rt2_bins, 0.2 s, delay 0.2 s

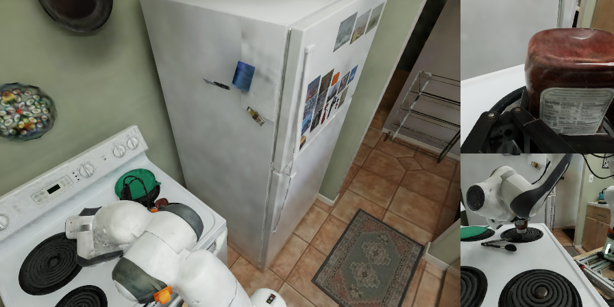R 281 470 78, 69 -61 -38, -66 -75 0, 75. Camera -123 -14 965, 65 30 -70, 40 -91 -2

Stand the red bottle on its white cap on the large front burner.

0 129 129 128 128 127 128 140
